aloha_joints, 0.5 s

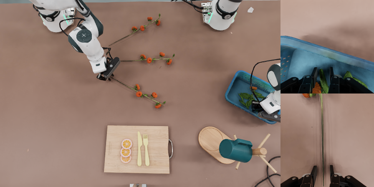R joints 31 23 10 -141 -6 175 -12, 379 -165 14, 10 17 -98, 85 -53 0, 30. L joints 10 33 1 -116 -1 149 27, 586 653 17, 0 0 -100, -26 -97 0, 29. Camera 862 41 1059, -34 -2 -94, 0 100 -2
[0.177, 0.573, 0.025, -2.018, -0.009, 2.608, 0.469, 0.32, 0.540, 0.410, 0.170, -2.456, -0.109, 3.061, -0.202, 0.34]

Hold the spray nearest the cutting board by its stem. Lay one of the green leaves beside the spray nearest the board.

[0.178, 0.563, 0.025, -2.027, -0.003, 2.605, 0.469, 0.00, 0.546, 0.409, 0.164, -2.456, -0.114, 3.062, -0.195, 0.00]
